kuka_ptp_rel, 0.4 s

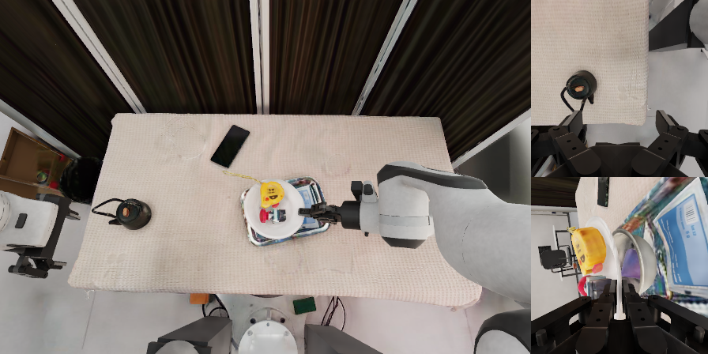R joints -8 16 8 -144 85 119 -112, 427 -67 109, 10 89 -45, -7 -45 -89, 6. L joints 12 -42 19 -152 13 111 65, 279 436 318, 0 0 -100, -100 -2 0, 85. Camera 217 30 897, 37 3 -93, 8 -100 0

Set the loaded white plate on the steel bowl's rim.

R: PTP_REL {A1 0.21, A2 0.13, A3 -0.18, A4 0.05, A5 0.07, A6 0.00, A7 -0.08}
R: GRIP(0.2)
